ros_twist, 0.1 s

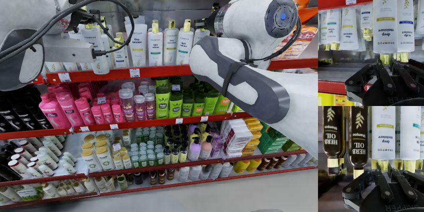R 571 -287 805, 96 3 -29, -4 100 -1, 21. L 496 96 851, 92 -18 -34, 19 98 0, 21. Camera -47 -44 982, 74 -9 -67, -12 -99 0

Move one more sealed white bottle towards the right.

right_twist: {linear: {x: -0.005, y: 0.000, z: -0.006}, angular: {x: 0.00, y: 0.00, z: 0.00}}
right_gripper: {position: 0.000}
left_twist: {linear: {x: 0.000, y: 0.000, z: 0.000}, angular: {x: 0.00, y: 0.00, z: 0.00}}
left_gripper: {position: 0.000}
